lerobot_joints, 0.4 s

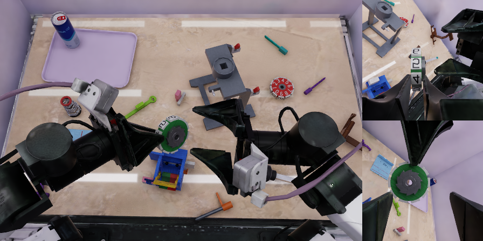R joints 36 55 56 -2 -52 -52, 190 -27 371, 4 100 0, 63 -2 77, 85. L joints -50 55 72 -32 2 -31, 189 56 366, 61 -74 -27, -56 -65 51, 16. Camera 1 -10 907, 37 3 -93, 2 -100 -2
{"right_j1.pos": 36.5, "right_j2.pos": 55.5, "right_j3.pos": 56.4, "right_j4.pos": -1.9, "right_j5.pos": -52.1, "right_j6.pos": -52.0, "right_grip.pos": 99, "left_j1.pos": -49.7, "left_j2.pos": 54.5, "left_j3.pos": 71.5, "left_j4.pos": -32.0, "left_j5.pos": 2.1, "left_j6.pos": -30.8, "left_grip.pos": 18}

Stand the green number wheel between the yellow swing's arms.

{"right_j1.pos": 36.4, "right_j2.pos": 56.0, "right_j3.pos": 54.4, "right_j4.pos": -3.4, "right_j5.pos": -52.3, "right_j6.pos": -52.3, "right_grip.pos": 100, "left_j1.pos": -49.6, "left_j2.pos": 54.3, "left_j3.pos": 71.6, "left_j4.pos": -32.0, "left_j5.pos": 2.1, "left_j6.pos": -30.6, "left_grip.pos": 0}
